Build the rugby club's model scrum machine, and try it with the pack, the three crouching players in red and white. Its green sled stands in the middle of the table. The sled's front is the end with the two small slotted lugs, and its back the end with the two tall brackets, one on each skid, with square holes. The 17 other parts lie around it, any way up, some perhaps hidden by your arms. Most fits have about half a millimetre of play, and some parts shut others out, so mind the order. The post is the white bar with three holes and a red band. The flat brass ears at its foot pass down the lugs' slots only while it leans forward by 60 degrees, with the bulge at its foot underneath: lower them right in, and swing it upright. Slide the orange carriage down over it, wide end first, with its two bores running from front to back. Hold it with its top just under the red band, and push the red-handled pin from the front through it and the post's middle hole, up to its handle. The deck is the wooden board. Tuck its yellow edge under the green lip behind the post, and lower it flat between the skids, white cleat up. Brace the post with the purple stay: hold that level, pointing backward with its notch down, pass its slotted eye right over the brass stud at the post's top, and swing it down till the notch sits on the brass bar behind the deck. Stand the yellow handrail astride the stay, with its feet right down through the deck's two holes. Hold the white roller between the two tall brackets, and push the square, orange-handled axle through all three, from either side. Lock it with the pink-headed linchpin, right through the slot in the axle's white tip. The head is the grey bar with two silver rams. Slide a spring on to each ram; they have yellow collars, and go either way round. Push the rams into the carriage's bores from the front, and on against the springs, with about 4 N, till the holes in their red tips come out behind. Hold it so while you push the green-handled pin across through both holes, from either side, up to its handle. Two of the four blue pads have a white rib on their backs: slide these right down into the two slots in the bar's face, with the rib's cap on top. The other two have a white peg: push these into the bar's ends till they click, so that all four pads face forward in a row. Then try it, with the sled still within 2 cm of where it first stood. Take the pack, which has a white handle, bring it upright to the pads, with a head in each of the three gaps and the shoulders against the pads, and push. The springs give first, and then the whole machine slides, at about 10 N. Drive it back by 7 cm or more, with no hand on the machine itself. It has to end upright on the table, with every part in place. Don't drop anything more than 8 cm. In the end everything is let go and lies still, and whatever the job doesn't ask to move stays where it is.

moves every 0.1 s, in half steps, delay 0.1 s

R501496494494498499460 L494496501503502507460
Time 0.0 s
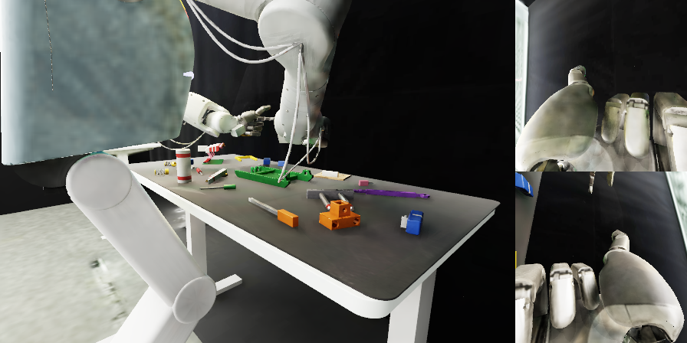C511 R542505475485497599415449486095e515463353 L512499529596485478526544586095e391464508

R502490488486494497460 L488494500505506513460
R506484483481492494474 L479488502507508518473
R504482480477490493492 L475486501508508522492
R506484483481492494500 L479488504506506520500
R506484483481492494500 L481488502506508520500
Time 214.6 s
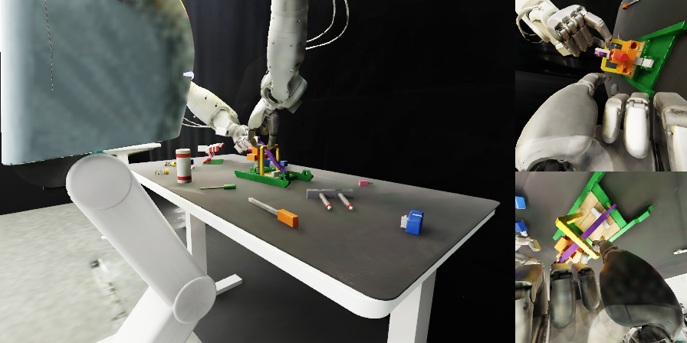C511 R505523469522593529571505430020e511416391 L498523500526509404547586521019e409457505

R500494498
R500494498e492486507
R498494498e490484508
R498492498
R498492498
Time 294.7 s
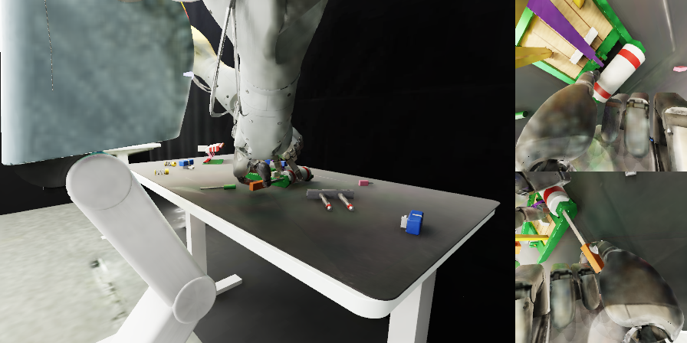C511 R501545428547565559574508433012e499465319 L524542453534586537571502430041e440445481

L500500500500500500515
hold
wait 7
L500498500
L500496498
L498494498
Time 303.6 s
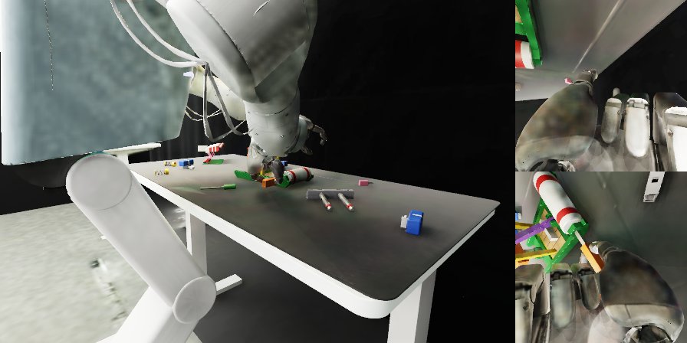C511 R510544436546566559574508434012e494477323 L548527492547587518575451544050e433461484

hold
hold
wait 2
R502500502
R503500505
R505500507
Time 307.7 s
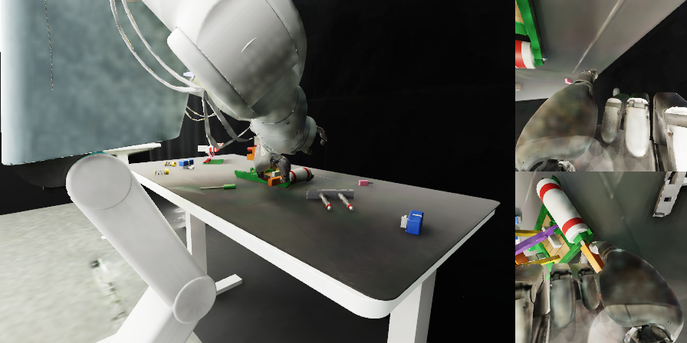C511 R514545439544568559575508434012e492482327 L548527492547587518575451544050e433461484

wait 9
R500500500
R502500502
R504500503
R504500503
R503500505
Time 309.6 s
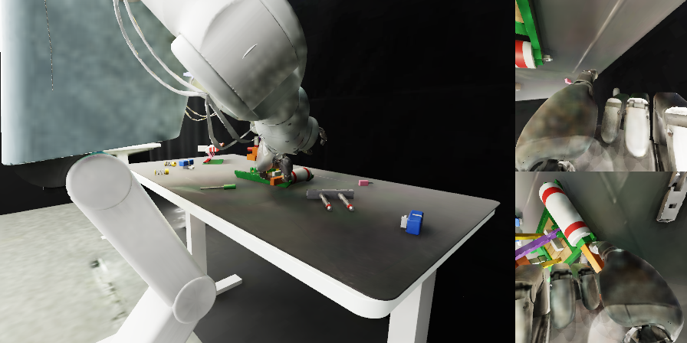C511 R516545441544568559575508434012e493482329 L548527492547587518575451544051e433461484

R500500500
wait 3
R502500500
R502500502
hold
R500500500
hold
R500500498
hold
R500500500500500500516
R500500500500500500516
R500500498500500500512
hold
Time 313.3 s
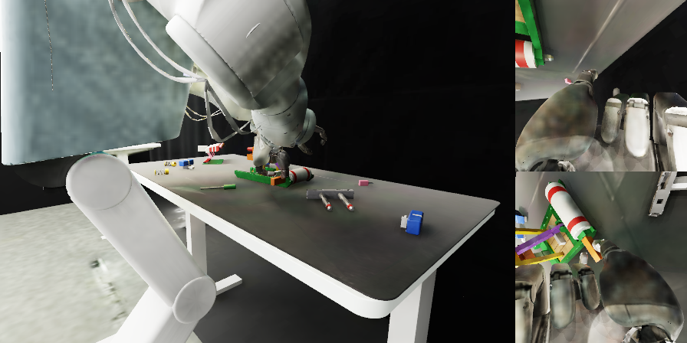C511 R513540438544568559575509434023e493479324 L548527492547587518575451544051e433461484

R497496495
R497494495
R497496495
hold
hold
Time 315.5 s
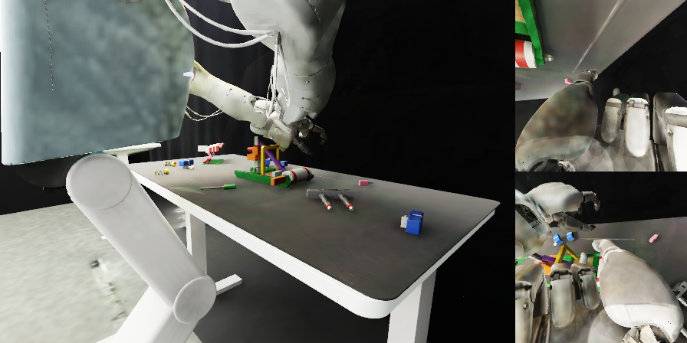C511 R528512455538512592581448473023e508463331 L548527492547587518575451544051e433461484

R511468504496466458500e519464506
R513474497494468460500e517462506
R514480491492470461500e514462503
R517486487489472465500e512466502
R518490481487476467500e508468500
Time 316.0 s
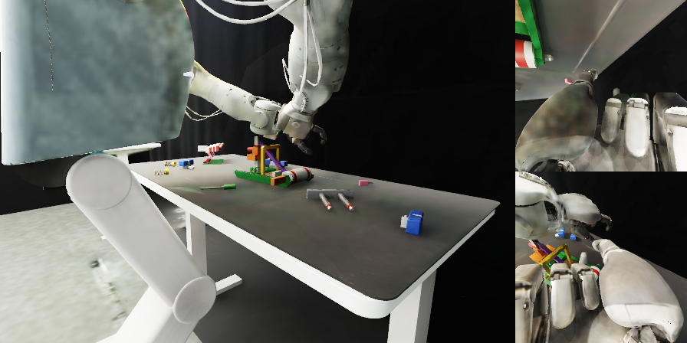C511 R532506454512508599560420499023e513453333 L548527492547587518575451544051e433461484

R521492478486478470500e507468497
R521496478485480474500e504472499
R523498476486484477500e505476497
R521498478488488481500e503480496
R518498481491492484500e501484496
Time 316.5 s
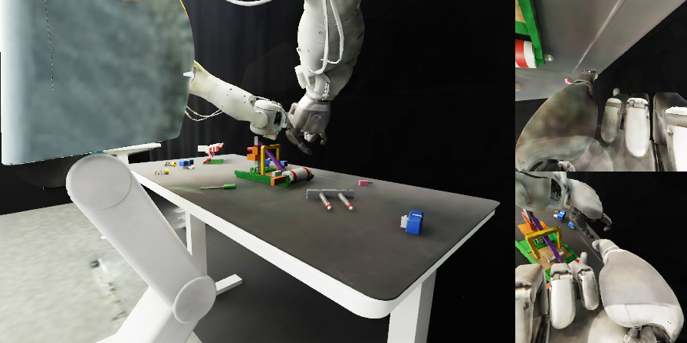C511 R537505448499519598540410518023e514447333 L548527492547587518575451544051e433461484

R513500486494494489500e500488498
R508500493495496495500e500494500
Re500498500
hold
hold
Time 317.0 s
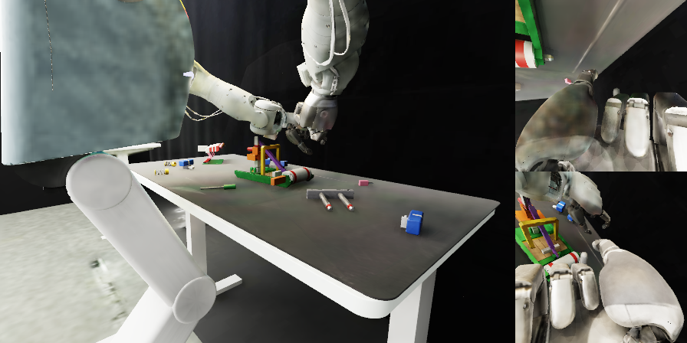C511 R539505446497524597533408524023e514445332 L548527492547587518575451544051e433461484

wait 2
Re500500500
R502504498499498496500e500500500
R506508499498498491500e502500502
R510512500497496487500e503500507
R514516501495494483500e502500509
R516518501494492478500e504500509
R518518502493490476500e504500511
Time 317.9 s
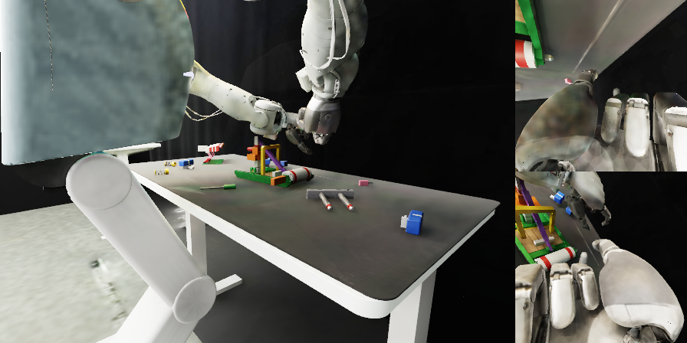C511 R542509445496528596518406529023e515445334 L548527492547587518575451544051e433461484

R520520502493488474500e505500513
R522522503492486470500e505500513
R524522503490484467500e505500515
R524522503491482465500e507500518
R523520505490480461500e506500520
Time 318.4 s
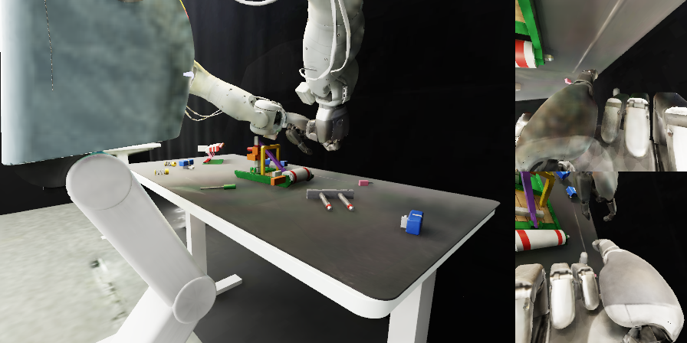C511 R548515446493537593490407536023e516445338 L548527492547587518575451544051e433461484

R525520507488478459500e506500522
R525518509488474459500e507498524
R524516511488472459500e507498524
R522514513487470456500e507498524
R520514512487468454500e507498526
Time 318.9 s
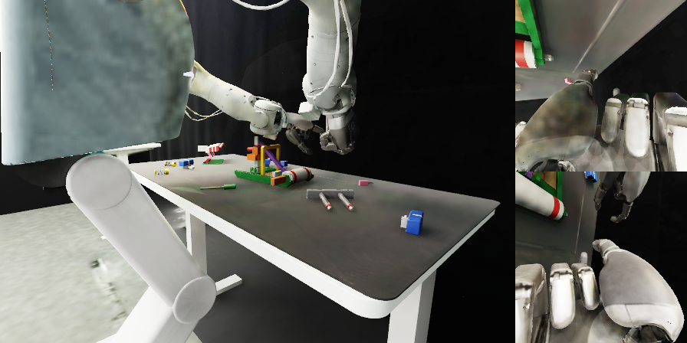C511 R556520448489553584442428538023e518444344 L548527492547587518575451544051e433461484

R518512514487464454500e505496526
R515512515483462454500e506496528
R513510517483460454500e506496530
R508510518483458454500e504496527
R507512518481458453500e504496529
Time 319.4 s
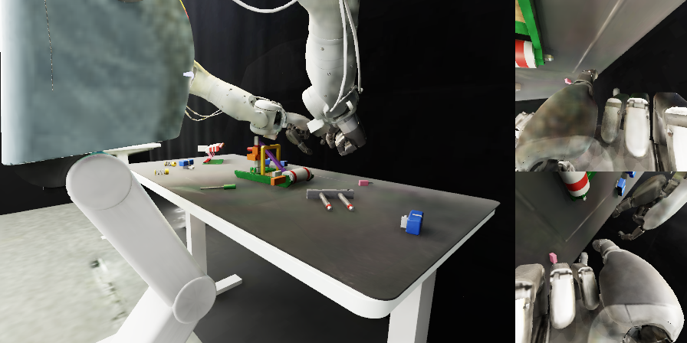C511 R560523451488569572410462521023e520443351 L548527492547587518575451544051e433461484

R505512517479456455500e504494529
R501512516479454455500e502494529
R499514514478454457500e502492529
R500516510476454456500e502492529
R500514508474454458500e501492527
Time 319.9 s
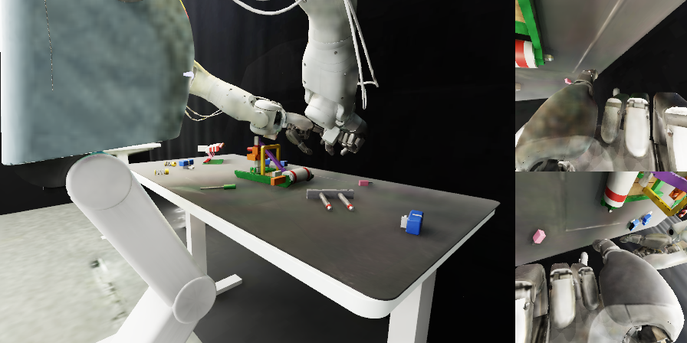C511 R561526455495585552402505483023e520442358 L548527492547587518575451544051e433461484

R501516506474454460500e501492527
R502518502474454460500e501492527
R504518499471456461500e499492526
R507516497471456461500e499490526
R509514496471458463500e499490524
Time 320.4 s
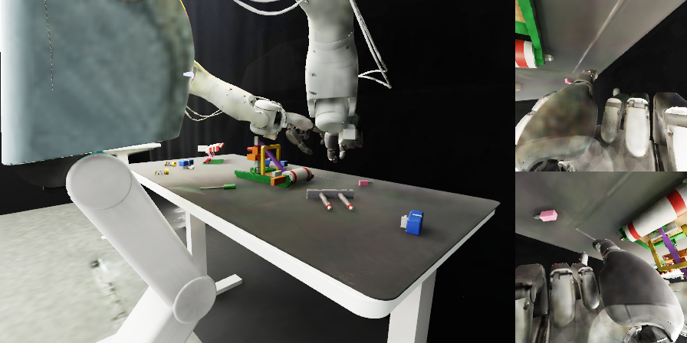C511 R562531456516595528430531435023e520439366 L548527492547587518575451544051e433461484

R512514492470460465500e497492522
R514512491472462466500e497492522
R517510489472466468500e497490522
R519506488472468468500e498490520
R521504488474468470500e496492518
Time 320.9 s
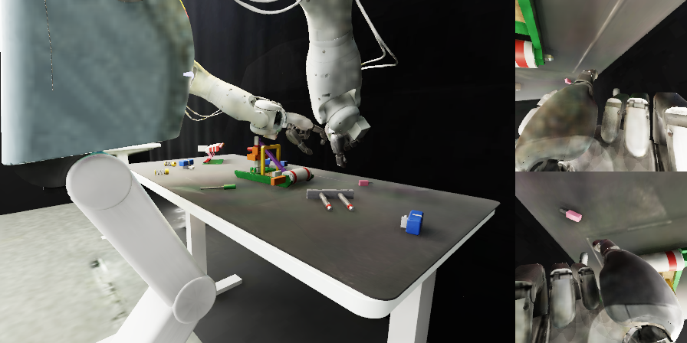C511 R566534453537592513463527411023e520437372 L548527492547587518575451544051e433461484

R520502490475472472500e496494518
R520500490479476475500e497494516
R520500490480478477500e497494516
R520498492482480480500e497494514
R518496493483482482500e498496512
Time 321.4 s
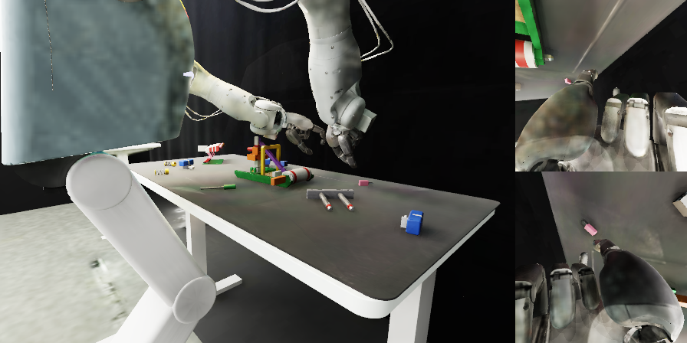C511 R572534451557582506492513401023e519435376 L548527492547587518575451544051e433461484

R516496493485486485500e498496508
R513498495488490489500e498498508
R509498496493492492500e499498506
R504498499497496495500e500498502
Re500500500
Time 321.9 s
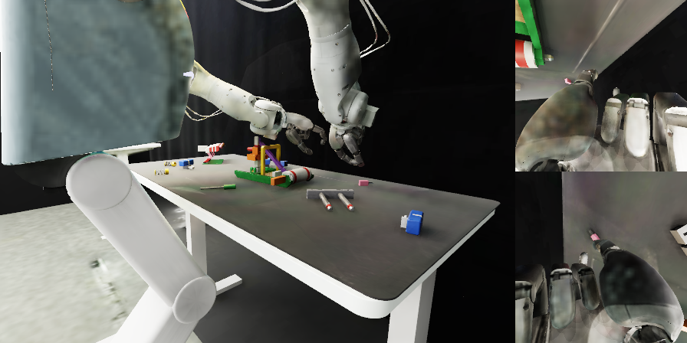C511 R575533449565576504503503400023e519434378 L548527492547587518575451544051e433461484

hold
hold
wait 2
R502514498498500498495
R502524498499500494495
R502526500
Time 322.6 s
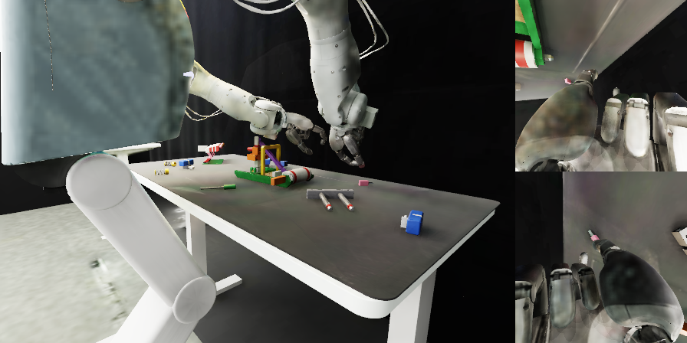C511 R576536449567574504503502400021e518436379 L548527492547587518575451544051e433461484

R502520500501502496500
R502520502
R502518500501502496500
R500516500e494508519
R502516500501500496500e494506521
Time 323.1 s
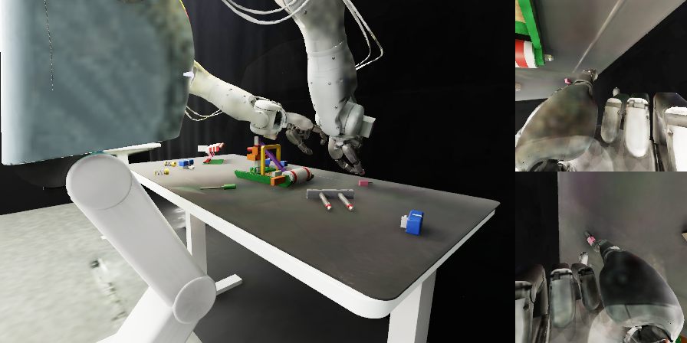C511 R576541449569572503502502400021e518440381 L548527492547587518575451544051e433461484

R501512504
R500512502501500496500
R502508500
R502510498
R502508500
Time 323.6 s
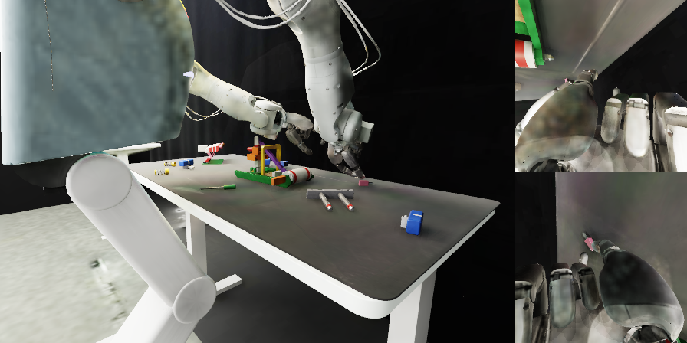C511 R577544449571570503502503400021e517442384 L548527492547587518575451544051e433461484

R502508502
R502508500
R500508500
R502508500
R502508502
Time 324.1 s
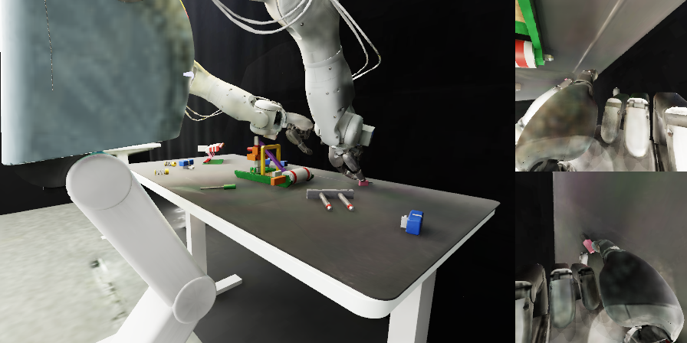C511 R578546449571570503502503400021e516445384 L548527492547587518575451544051e433461484

R500508502
R500506500
R502506500
R502508500
R500508502
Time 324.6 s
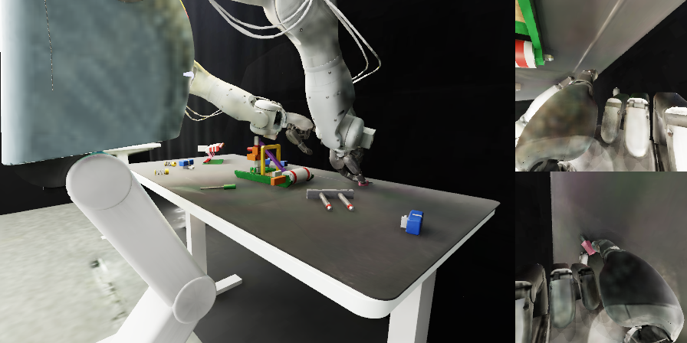C511 R579547449571570503502503400020e516447385 L548527492547587518575451544051e433461484

R500506502
hold
hold
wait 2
R500500500502502500494
R500502500502502500494
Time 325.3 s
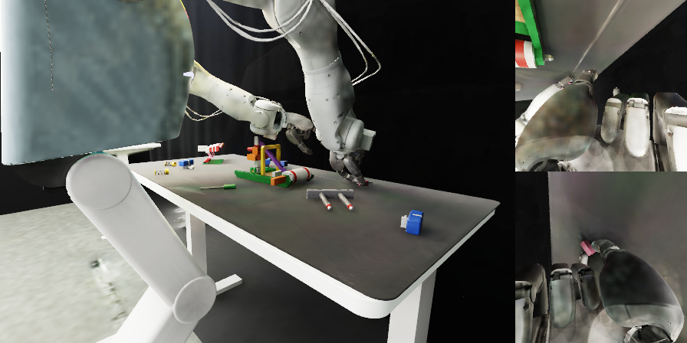C511 R578548450571570504502504400017e515448385 L548527492547587518575451544051e433461484

hold
R502502500
hold
hold
hold
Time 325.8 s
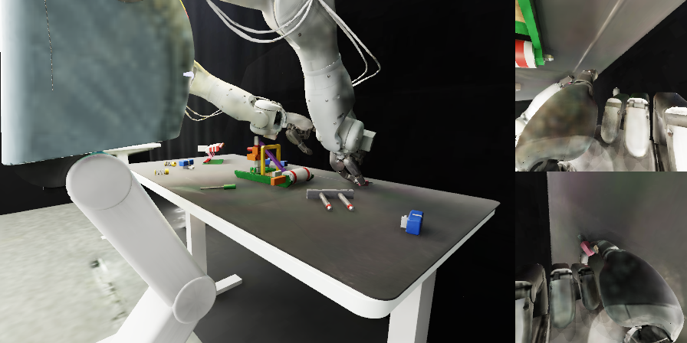C511 R579549450571570503501504400014e515448385 L548527492547587518575451544051e433461484

hold
R500500500500500500487
R500500500500500500487
R500500500500500500495
R500500500500500500495
R500500500500500500495
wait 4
R496480501
R489460502
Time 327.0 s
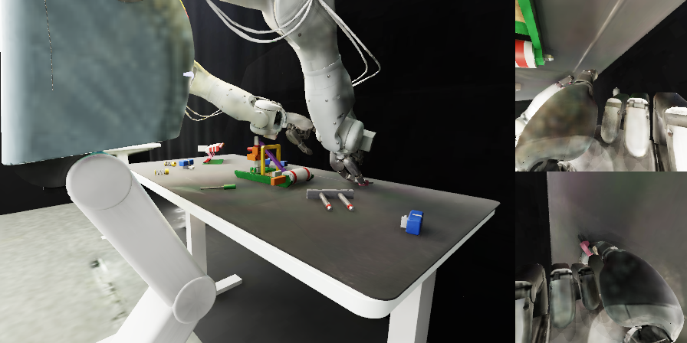C511 R578548450571571504501504400008e516447384 L548527492547587518575451544051e433461484

R489460506506506511495
R482472508509510524495
R480480510511510527495
R481484510511510527495
R489490506507506518495
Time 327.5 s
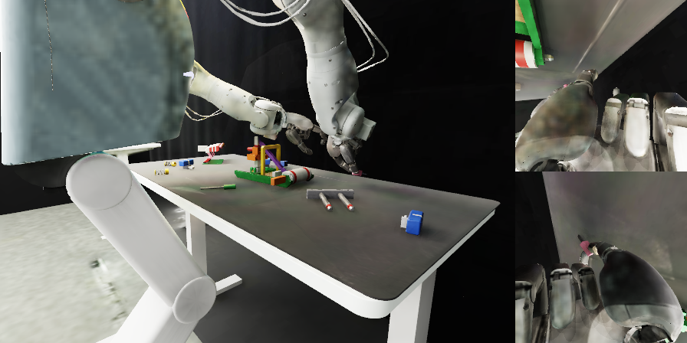C511 R573541452558581504493510401008e518440381 L548527492547587518575451544051e433461484

R489490506507508518495
R480490508509510526495
R489492506507506516495
R489494506507508516495
R480490510509510526495
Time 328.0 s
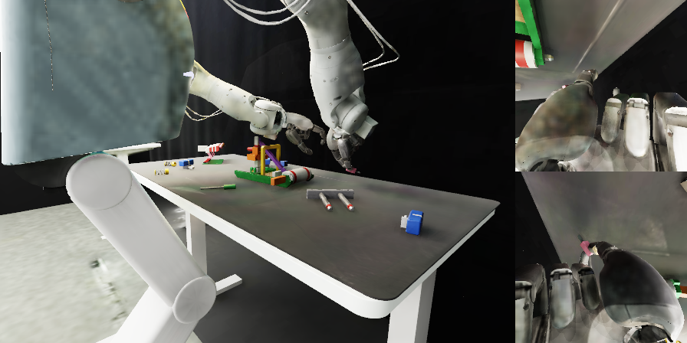C511 R569538454541591507483515403008e519440378 L548527492547587518575451544051e433461484

R487494505507506518495
R489494506507506516495
R481492510509510524495
R489494506507508518495
R487496503507508518495
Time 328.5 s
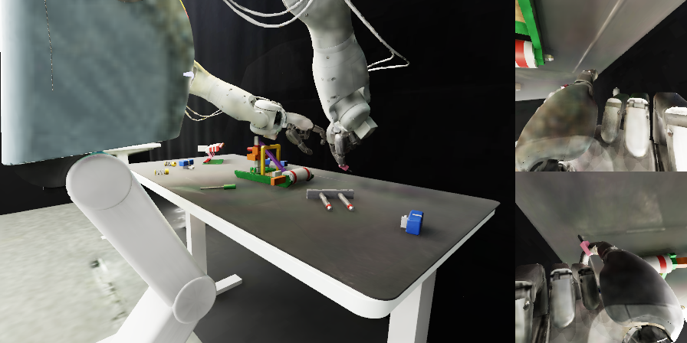C511 R565536457524596511473518405008e519441376 L548527492547587518575451544051e433461484

R480492508509510526495
R487496505507506518495
R487496505507506516495
R480492510509510524495
R487494505505506517495
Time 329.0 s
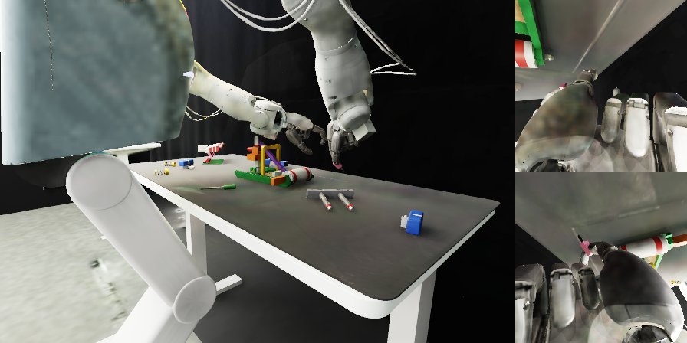C511 R560535459507598517463519409008e519443374 L548527492547587518575451544051e433461484

R487496505507506518495
R480494510509510526495
R487496503505508517495
R487496505507508518495
R480494510511510525495
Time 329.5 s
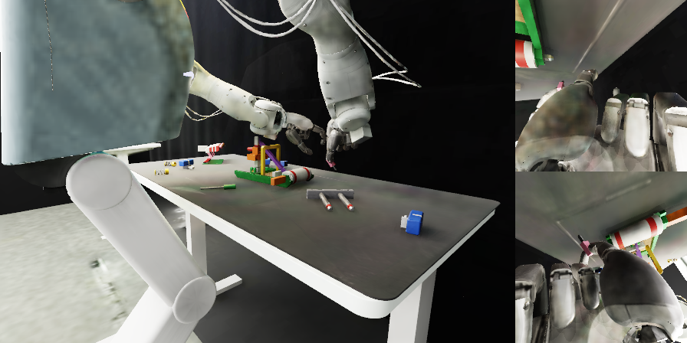C511 R556533461489596525452517414008e519445372 L548527492547587518575451544051e433461484

R487496505507506516495
R487496505505506517495
R480492510509510526495
R487496505507506518495
R489498504505506515495
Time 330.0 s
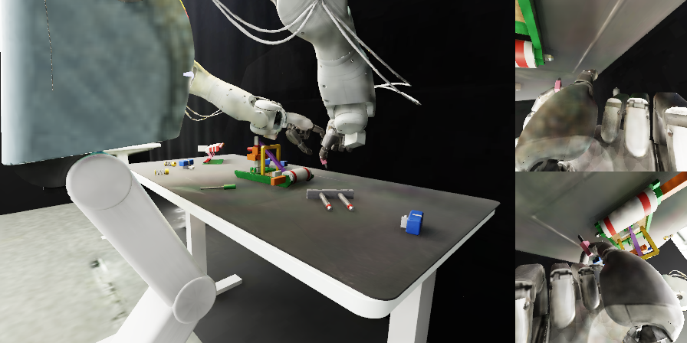C511 R551531463473591533443513419008e519449371 L548527492547587518575451544051e433461484

R482496508508508522495
R485496505506506520495
R487496505507506516495
R486496507507508516495
R487498505505506517495
